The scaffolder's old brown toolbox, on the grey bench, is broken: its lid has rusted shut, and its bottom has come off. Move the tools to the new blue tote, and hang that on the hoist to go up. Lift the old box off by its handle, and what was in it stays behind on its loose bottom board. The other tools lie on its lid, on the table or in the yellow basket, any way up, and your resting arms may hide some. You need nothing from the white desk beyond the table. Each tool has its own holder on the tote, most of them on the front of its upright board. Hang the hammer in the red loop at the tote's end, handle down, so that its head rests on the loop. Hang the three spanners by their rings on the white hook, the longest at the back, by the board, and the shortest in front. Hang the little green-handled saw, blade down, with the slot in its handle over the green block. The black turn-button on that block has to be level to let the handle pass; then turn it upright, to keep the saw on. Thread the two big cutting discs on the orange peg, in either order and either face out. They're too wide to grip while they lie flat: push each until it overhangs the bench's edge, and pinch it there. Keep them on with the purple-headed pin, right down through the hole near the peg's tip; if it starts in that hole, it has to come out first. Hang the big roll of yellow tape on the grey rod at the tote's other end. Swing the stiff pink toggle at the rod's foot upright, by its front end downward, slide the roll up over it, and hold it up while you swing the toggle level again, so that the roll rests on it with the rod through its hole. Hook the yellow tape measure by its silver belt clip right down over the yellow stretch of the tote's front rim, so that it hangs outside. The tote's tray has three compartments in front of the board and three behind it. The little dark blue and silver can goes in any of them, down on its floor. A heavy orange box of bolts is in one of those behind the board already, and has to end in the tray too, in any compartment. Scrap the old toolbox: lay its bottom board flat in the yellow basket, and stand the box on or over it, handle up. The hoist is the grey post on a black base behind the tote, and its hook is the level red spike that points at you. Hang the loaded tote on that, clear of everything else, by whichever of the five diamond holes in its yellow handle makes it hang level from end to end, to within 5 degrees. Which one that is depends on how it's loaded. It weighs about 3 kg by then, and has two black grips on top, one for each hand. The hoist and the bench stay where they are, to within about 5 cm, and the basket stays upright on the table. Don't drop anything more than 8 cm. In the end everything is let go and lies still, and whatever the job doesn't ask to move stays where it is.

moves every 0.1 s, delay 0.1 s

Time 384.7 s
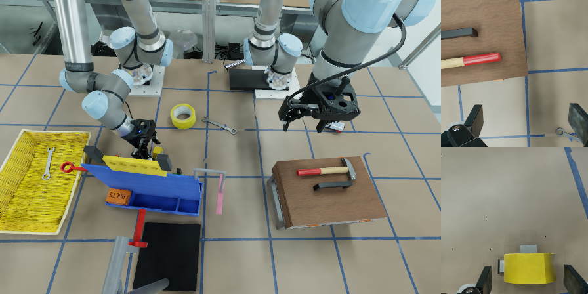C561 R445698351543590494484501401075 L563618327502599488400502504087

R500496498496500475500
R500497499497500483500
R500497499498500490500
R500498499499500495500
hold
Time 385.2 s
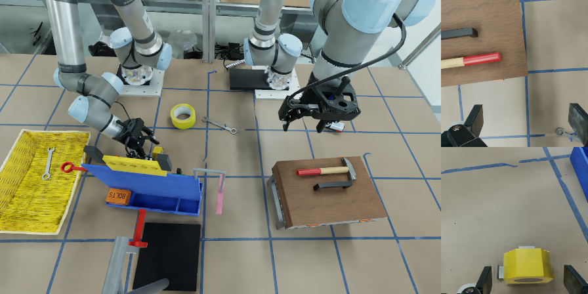C561 R445697351562578490484500401075 L563618327502599488400502504087

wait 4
R501500499
R501501499
R502502499
R502502499
R503503499
R503503500
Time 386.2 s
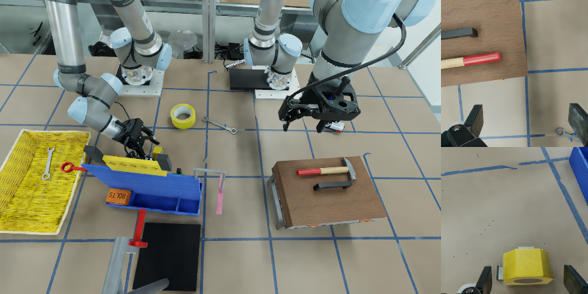C561 R446697351564576490484500401075 L563618327502599488400502504087

R503503500
R503503500
R503504500
R503503500
R503503501
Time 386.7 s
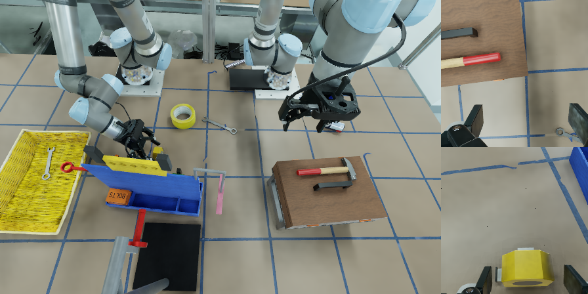C561 R446698350564577490484500401075 L563618327502599488400502504087

R502502501
R502501501500499500460
R502501501500499500460
R501501501500499500460
hold
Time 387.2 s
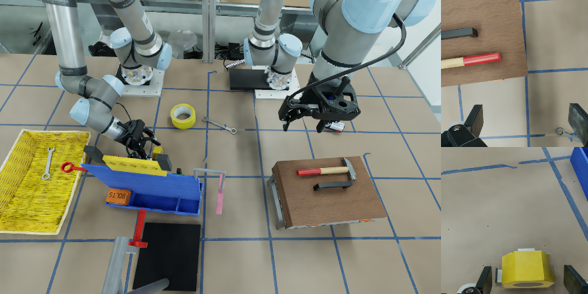C561 R447698350564576490484500401069 L563618327502599488400502504087

R501500500500499500460
R501500500500500500460
R501500500500500500460
R501500500500500500460
hold
